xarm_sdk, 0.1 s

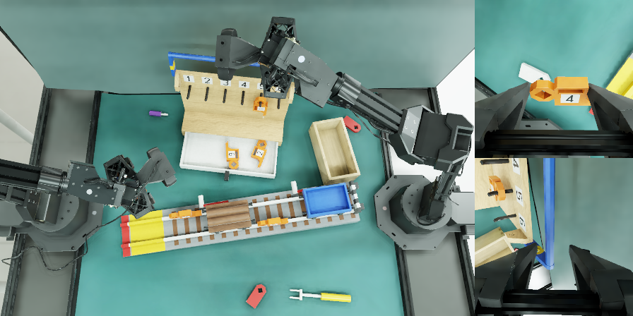R 263 -72 342, 50 -6 -86, 86 -10 51, 34. L 59 269 102, 35 3 -94, -80 -50 -31, 60. Camera -198 26 1035, 33 -2 -94, -1 -100 1
right.set_servo_cartesian([262.9, -72.4, 342.3, 149.4, 0.2, 83.4])
right.set_gripper_position(411)
left.set_servo_cartesian([59.1, 268.6, 101.7, -161.4, -8.6, -60.8])
left.set_gripper_position(730)

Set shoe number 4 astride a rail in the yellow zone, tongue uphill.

right.set_servo_cartesian([262.9, -72.5, 342.5, 149.4, 0.2, 83.4])
right.set_gripper_position(416)
left.set_servo_cartesian([49.4, 274.4, 110.5, -158.6, -17.4, -56.0])
left.set_gripper_position(225)
